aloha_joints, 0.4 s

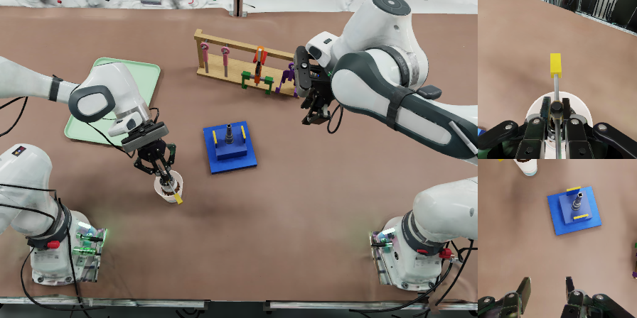R joints 12 -40 32 -142 33 114 -62, 241 -176 350, 0 23 -97, 100 2 0, 43. L joints 63 65 -87 -159 32 131 86, 137 210 150, -62 -39 -69, -52 86 -2, 12. Camera -262 6 1100, 44 -1 -90, 1 -100 2
[1.098, 1.133, -1.510, -2.773, 0.563, 2.293, 1.493, 0.14, 0.203, -0.691, 0.564, -2.486, 0.577, 1.994, -1.091, 0.50]

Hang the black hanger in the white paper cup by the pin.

[1.049, 1.104, -1.439, -2.757, 0.618, 2.322, 1.494, 0.00, 0.203, -0.691, 0.564, -2.486, 0.577, 1.994, -1.091, 0.51]
